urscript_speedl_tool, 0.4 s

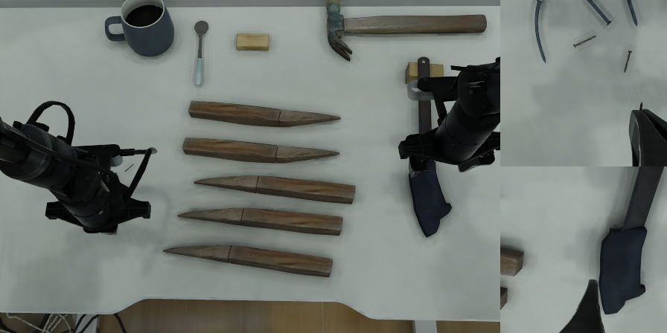R 259 754 338, -1 100 2, 100 0 9, 69. L -238 788 259, 0 100 1, 100 0 0, 1. Camera 842, -3 91 41, 100 3 0

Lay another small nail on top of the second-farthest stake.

speedl(in_tool([0.000, 0.000, 0.000, 0.00, 0.00, 0.00]), a=5) # right
rq_move(78) # right
speedl(in_tool([0.031, 0.044, -0.013, 0.00, 0.01, 0.39]), a=5) # left
rq_move(255) # left
